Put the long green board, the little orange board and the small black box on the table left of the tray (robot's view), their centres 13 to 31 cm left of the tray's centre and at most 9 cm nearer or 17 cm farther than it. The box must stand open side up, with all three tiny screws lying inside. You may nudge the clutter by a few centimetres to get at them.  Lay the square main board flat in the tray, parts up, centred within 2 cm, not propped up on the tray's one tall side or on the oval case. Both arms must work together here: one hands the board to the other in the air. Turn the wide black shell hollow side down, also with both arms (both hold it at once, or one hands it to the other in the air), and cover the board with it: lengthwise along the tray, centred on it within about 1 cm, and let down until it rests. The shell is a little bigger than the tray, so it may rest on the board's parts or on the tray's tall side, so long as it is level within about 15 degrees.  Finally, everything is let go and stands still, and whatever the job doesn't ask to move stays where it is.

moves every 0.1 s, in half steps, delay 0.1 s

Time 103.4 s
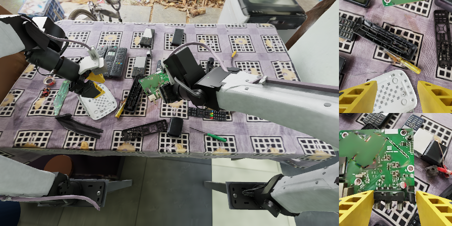C565 R504613326469579554586499551054 L444608324553585506523492403051

R451524508492434497490 L578456489514532478500
R453526502491434496490 L578454493515532476500
R454528501490434497490 L576452495515532476500
R453526502491434498490 L578456496514532475500
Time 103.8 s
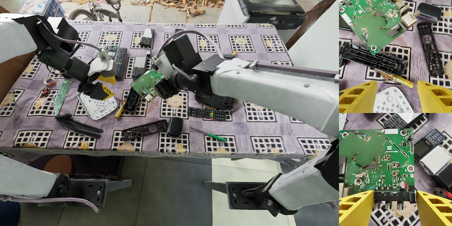C565 R497613331457580543569497573054 L454605320560580499508493401051

R453524502493434500490 L579462495514532475500
R465524496492450501490 L557472501510524480500
R468524493492452501490 L552488501506520482500
R470524493490454503490 L549496502506516485500
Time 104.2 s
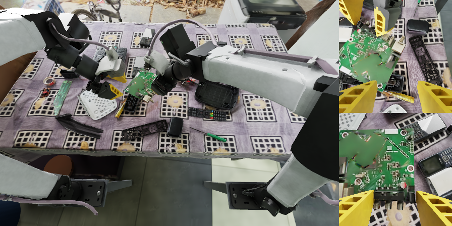C565 R492613334450581531548497588054 L464602318565576494494497400051

R470524497490456503490 L551500499504516485500
R480526493490468503490 L540498500504512488500
R482528491490470503490 L530506503503508490500
R483526490488472503490 L526510505502506491500
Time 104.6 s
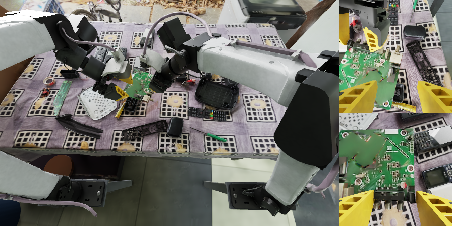C565 R488613335446581523533496594054 L469602318567574491488499401051

R483528492489474504490 L526516499499506492500
R486528492489476504490 L525520496496504492500
R487528490488478503490 L525520496495502494500
R486528492488478503490 L525518496495502494500
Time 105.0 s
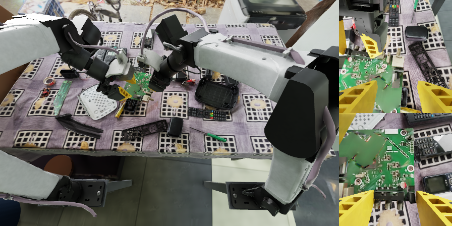C565 R486613336444581518524496597054 L471604318568573492487501401051

R486528492488478503490 L524516495495502494500
R491528488488482503490 L518514496495502494500
R494528488488488503490 L515510496495502494500
R498528486488490503490 L513506500496502495500
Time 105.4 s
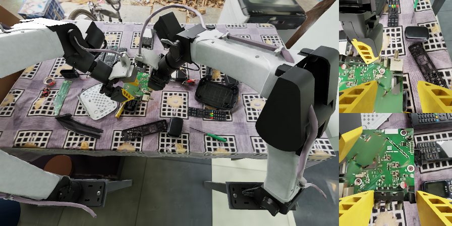C565 R485613337444581514518495598054 L472605318568573491486501401051

R498530486485492504490 L513506500496502495500
R498530486485492504490 L514506501498502493500
R498530486485494504490 L513504500498502493500
R498526489488494503490 L507500498
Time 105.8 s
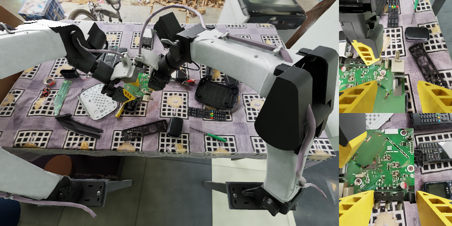C565 R485614337443581512516497599054 L473606318569572490486500401051

R497514490493496502490 L504500498
R498506493
R499502494
hold
